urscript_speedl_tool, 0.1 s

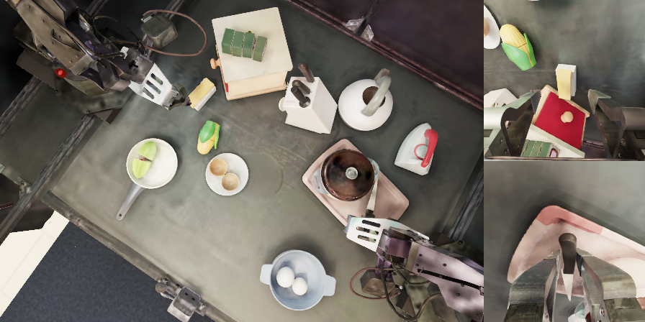R 278 699 -17, 3 98 22, -97 -2 26, 16. L -146 635 261, 46 88 12, -70 27 66, 62. Camera 726, 0 99 17, 100 0 0

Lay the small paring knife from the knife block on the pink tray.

speedl(in_tool([0.000, 0.000, 0.000, -0.03, 0.00, 0.02]), a=5) # right
rq_move(255) # right
speedl(in_tool([0.000, 0.000, 0.000, 0.00, 0.00, 0.00]), a=5) # left
rq_move(2) # left
